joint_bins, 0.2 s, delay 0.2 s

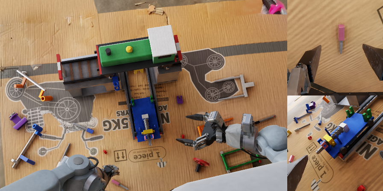R joints -83 59 13 76 25 6 -48, 276 -102 94, 40 82 -42, 72 -56 -41, 101. L joints 41 -34 55 -105 -148 -13 -44, 151 160 52, -11 -21 -97, 76 -65 6, 62. Camera 110 65 1206, 26 -6 -96, -22 -98 0

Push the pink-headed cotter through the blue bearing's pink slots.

128 128 128 128 128 128 128 255 130 129 120 133 125 141 126 156
